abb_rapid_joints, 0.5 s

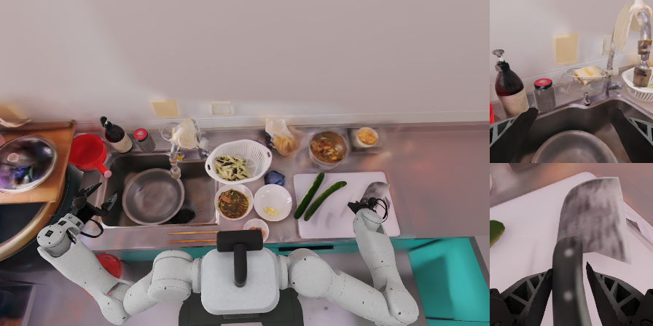R joints -157 -28 134 -106 94 24 -28, 319 -582 251, 54 -34 -77, -53 -85 0, 37. L joints 109 -48 -150 -85 -23 22 -80, 358 520 457, 86 -43 -27, -45 -89 -1, 82. Camera -96 -3 1537, 45 -2 -89, -4 -100 1
T_ROB_R: MoveAbsJ [-157.2,-27.9,134.0,-106.5,93.5,23.8,-28.4], vmax, fine, tool0;
T_ROB_R: g_MoveTo 36.6;
T_ROB_L: MoveAbsJ [108.5,-48.3,-149.6,-85.1,-22.6,22.0,-80.3], vmax, fine, tool0;
T_ROB_L: g_MoveTo 82.2;

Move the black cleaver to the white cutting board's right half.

T_ROB_R: MoveAbsJ [-154.5,-25.3,127.0,-102.8,92.6,19.1,-27.0], vmax, fine, tool0;
T_ROB_R: g_MoveTo 0.0;
